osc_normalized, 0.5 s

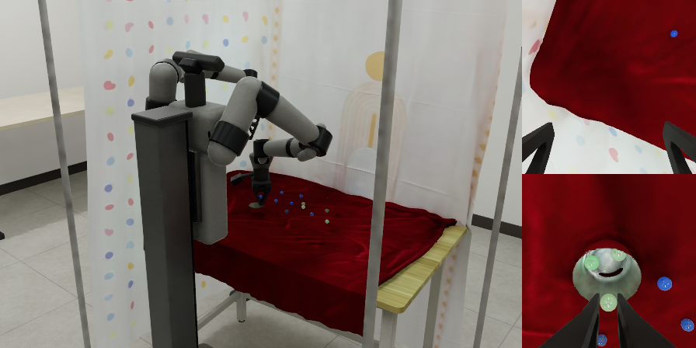R 349 55 45, 0 0 -100, 72 69 0, 14. L 532 258 228, 1 1 -100, -82 -57 -1, 89. Camera -1074 -1114 825, 73 60 -34, 64 -77 0

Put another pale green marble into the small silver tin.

[0.232, -0.174, 0.080, 0.005, 0.002, 0.002, 0.53, 0.000, 0.000, 0.000, 0.000, 0.000, 0.000, -0.98]
